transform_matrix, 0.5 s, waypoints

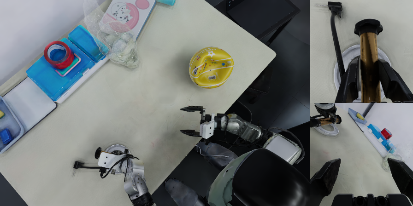R 256 -69 144, 79 58 -21, 57 -56 59, 79. L 367 206 46, 59 21 -78, 48 -87 13, 26. Camera 189 139 977, 21 -21 -95, -72 -70 -1
right matrix: -0.230 0.573 0.787 0.256 0.586 -0.564 0.582 -0.069 0.777 0.595 -0.206 0.144; gripper: 0.079
left matrix: 0.644 0.481 0.594 0.367 0.452 -0.866 0.211 0.206 0.617 0.133 -0.776 0.046; gripper: 0.026

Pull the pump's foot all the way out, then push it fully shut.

right matrix: -0.230 0.573 0.787 0.256 0.586 -0.564 0.582 -0.070 0.777 0.595 -0.206 0.144; gripper: 0.080
left matrix: 0.634 0.499 0.590 0.367 0.461 -0.857 0.230 0.212 0.621 0.126 -0.774 0.029; gripper: 0.001
